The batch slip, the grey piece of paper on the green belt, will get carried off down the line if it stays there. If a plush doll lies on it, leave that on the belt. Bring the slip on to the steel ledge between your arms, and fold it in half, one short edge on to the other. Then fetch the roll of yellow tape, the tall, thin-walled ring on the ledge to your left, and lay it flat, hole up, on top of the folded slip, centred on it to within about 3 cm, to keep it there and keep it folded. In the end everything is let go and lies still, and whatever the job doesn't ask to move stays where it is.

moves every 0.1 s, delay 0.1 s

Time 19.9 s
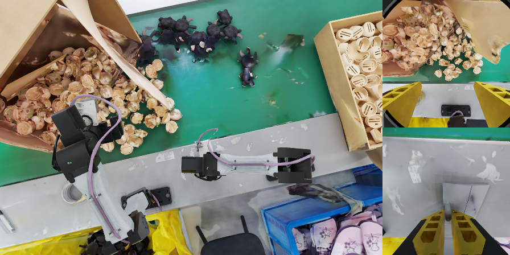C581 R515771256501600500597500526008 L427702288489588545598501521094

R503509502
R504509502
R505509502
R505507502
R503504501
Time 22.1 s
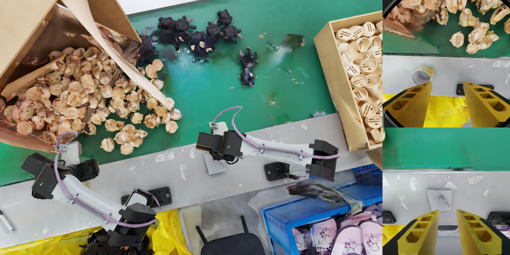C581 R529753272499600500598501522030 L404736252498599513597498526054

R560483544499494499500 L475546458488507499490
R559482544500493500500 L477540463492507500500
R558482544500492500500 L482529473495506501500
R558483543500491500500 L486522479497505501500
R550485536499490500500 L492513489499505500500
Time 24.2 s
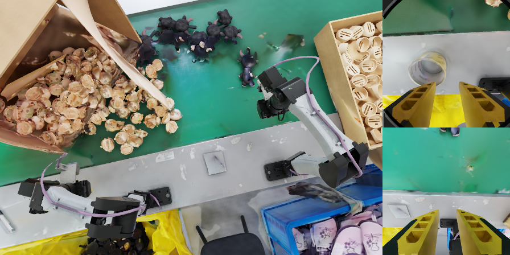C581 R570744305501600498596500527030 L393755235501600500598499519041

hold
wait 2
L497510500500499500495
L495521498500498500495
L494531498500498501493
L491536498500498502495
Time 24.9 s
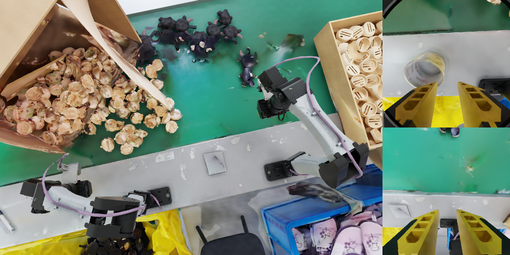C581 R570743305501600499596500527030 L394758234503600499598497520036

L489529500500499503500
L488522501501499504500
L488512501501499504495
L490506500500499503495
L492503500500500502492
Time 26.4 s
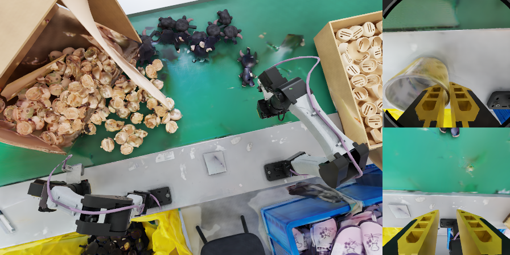C581 R570743305501600499596500527030 L392768234501600500598499521006

L499499500500500500495
L499499500500500500506
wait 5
L502486503
L503472506
L512456523
L524446539
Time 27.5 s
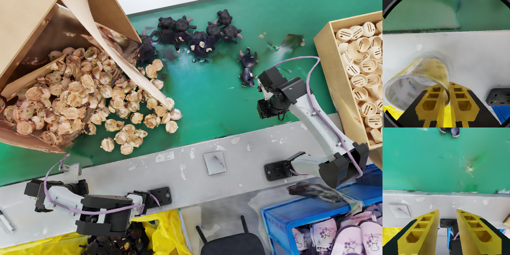C581 R570743305501600499596500527030 L391764235501600500598499521006

L541453557499501499500
L551465562499499497500
L563481557498497496500
L567487551498494496500
L573490541498493498500
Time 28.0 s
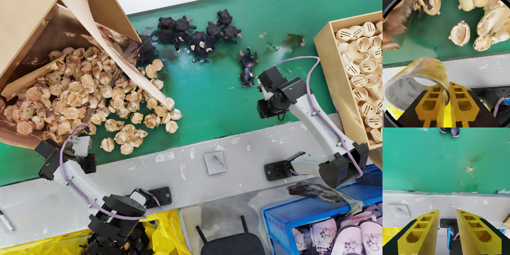C581 R570743305501600499596500527030 L406749260500600500600500509006

L576492535499492500500
L580495524500492500500
L582499514499491500500
L584502502498491500500
L584504495498490500500
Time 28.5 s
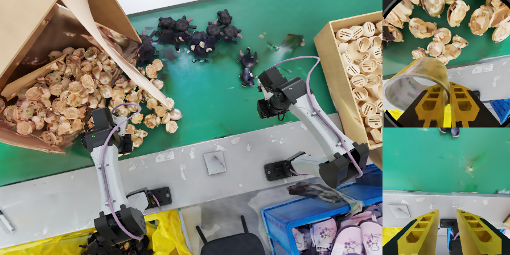C581 R570743305501600499596500527030 L438747275500600501600500502006

L582504489499490500500
L580504486499490500500
L579504485499490501500
L579505485499490501500
L580504488500490501500
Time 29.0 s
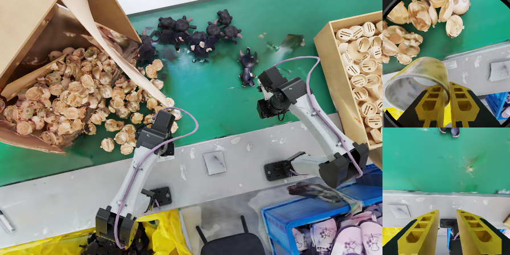C581 R570743305501600499596500527030 L474748271500600498600500498006

L581503490502490500500
L582503489503491500500
L581503487503492500500
L581507485503492500500
L580510483502493500500
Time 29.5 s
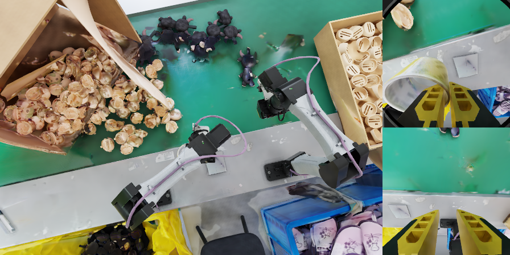C581 R570743305501600499596500527030 L509749265500600497600500497006

L563520485502493500500
L548529488502493500500
L526531493502493501500
L516528497502494501500
L509518500502496500500
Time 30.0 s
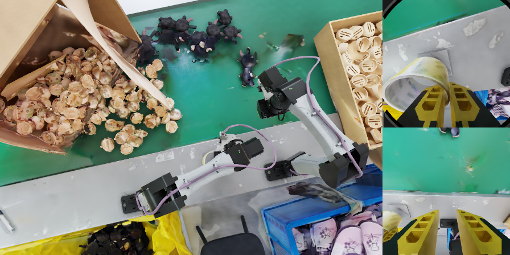C581 R570743305501600499596500527030 L531758260499600497600501500006

L503511499502497500500
L498508497
L496507496
L495506496
L496505496
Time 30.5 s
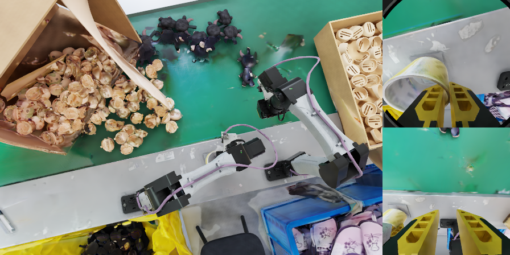C581 R570743305501600499596500527030 L533761260502600499600498503006

L496504496
L497502498
L498501500
L499500502
hold
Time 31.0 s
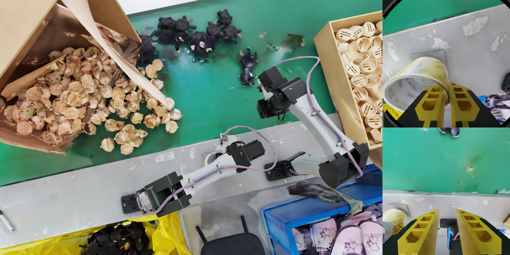C581 R570743305501600499596500527030 L532762259500600499600500504006

hold
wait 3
L501506501
L503513502
L502516502
L501517501
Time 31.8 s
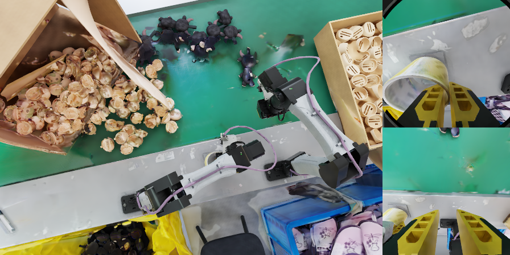C581 R570743305501600499596500527030 L533763260500600500600500504006

L500513501
L500508501
L500506501
L499505501
L499505500
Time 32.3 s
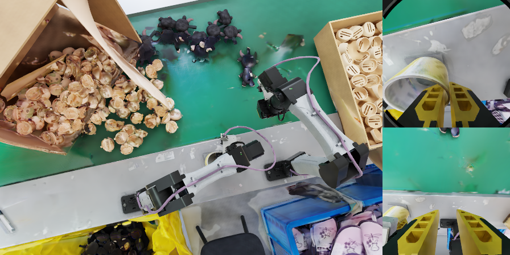C581 R570743305501600499596500527030 L533766260501600500600499504006

L498505500
L498505500
L499503500
L499502500
hold
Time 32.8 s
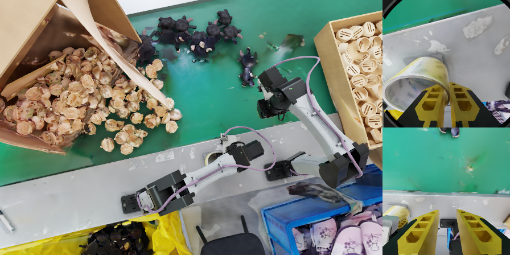C581 R570743305501600499596500527030 L533766260500600500600500504006

hold
L499501500500501501525
L499501499500501501525
L500500500500501500514
hold
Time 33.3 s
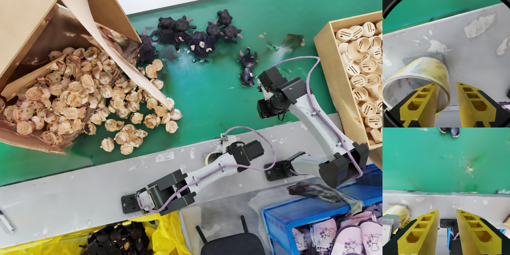C581 R570743305501600499596500527030 L533767260499600499600501504030

L500498500
L500498500
L500478500
L500458500
L498443502500500499533
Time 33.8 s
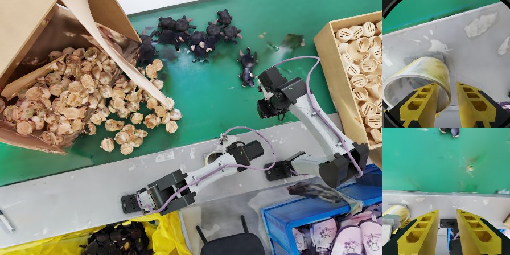C581 R570743305501600499596500527030 L532766260498600499600502503030

L496435503501500498533
L483437504500500499540
L472442506500499501532
L474459505499499501521
L483474502499500501505
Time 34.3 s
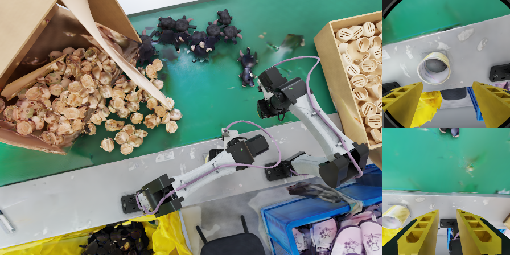C581 R570743305501600499596500527030 L531747262500600500600500503092

L491485498
L497489499
L499489500
L501489501501499497500
L501490501501499497500
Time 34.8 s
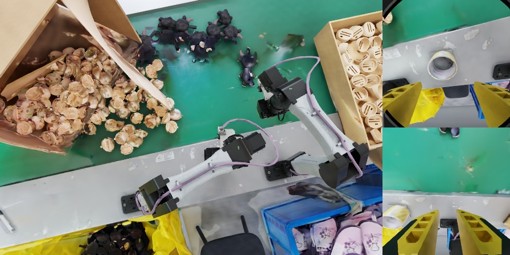C581 R570743305501600499596500527030 L527744262497600498600503502094

L501492501
L500494501
L500497500
hold
hold
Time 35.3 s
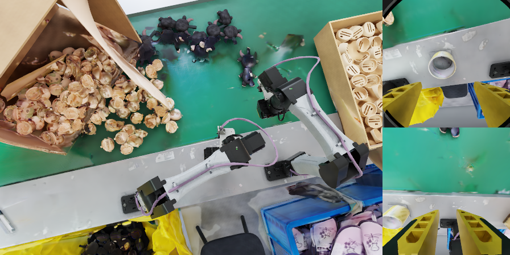C581 R570743305501600499596500527030 L527742262499600499600501503094

hold
hold
hold
hold
hold
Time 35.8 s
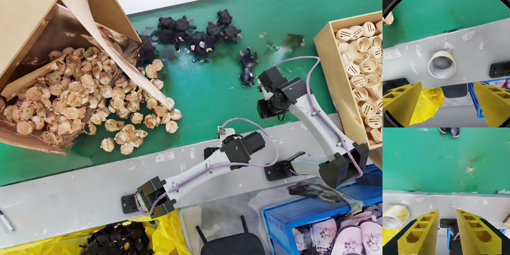C581 R570743305501600499596500527030 L527742262500600499600500503094

hold
hold
hold
hold
hold
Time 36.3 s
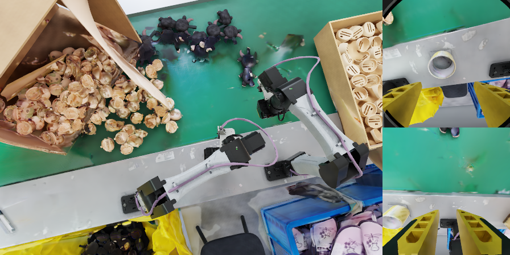C581 R570743305501600499596500527030 L528742262500600499600500503094

hold
hold
hold
hold
hold
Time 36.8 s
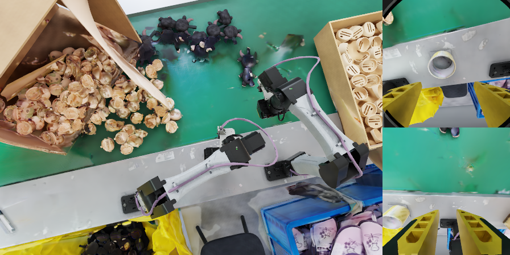C581 R570743305501600499596500527030 L528742262500600499600500503094

done
